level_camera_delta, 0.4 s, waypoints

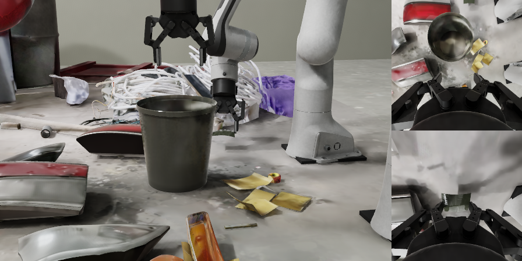R 87 383 1396, -3 91 -41, 100 1 -6, 66. L -33 120 982, 2 100 8, 99 -1 -10, 85. Camera 447, 0 27 96, 100 0 0

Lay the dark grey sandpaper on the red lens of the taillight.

R440425487500501499486 L500500500500500500500
